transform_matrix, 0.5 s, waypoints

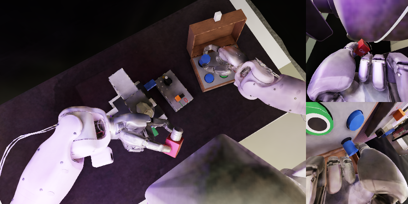R 433 -323 61, 44 46 -77, -73 69 -1, 33, tips -57 -74 198, -52 -113 197, -28 -76 100, -9 -79 93, 10 -87 83. L 241 -5 349, -92 -38 0, 24 -57 -78, 34, tips -51 75 197, -50 119 198, -23 75 103, -3 77 97, 16 85 87. Camera 247 38 952, 17 -11 -98, -54 -84 0
right matrix: -0.525 -0.726 0.445 0.433 -0.560 0.688 0.462 -0.323 -0.641 -0.006 -0.768 0.061; gripper: 0.033; thumb: -0.057 -0.074 0.198; index: -0.052 -0.113 0.197; middle: -0.028 -0.076 0.100; ring: -0.009 -0.079 0.093; little: 0.010 -0.087 0.083
left matrix: -0.300 0.241 -0.923 0.241 0.723 -0.574 -0.384 -0.005 -0.622 -0.783 -0.002 0.349; gripper: 0.034; thumb: -0.051 0.075 0.197; index: -0.050 0.119 0.198; middle: -0.023 0.075 0.103; ring: -0.003 0.077 0.097; little: 0.016 0.085 0.087

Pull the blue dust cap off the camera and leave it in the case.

right matrix: -0.555 -0.726 0.406 0.433 -0.552 0.687 0.473 -0.322 -0.622 0.039 -0.782 0.055; gripper: 0.020; thumb: -0.057 -0.073 0.198; little: 0.009 -0.087 0.083
left matrix: -0.300 0.241 -0.923 0.241 0.723 -0.574 -0.385 -0.005 -0.623 -0.783 -0.002 0.350; gripper: 0.020; thumb: -0.051 0.074 0.197
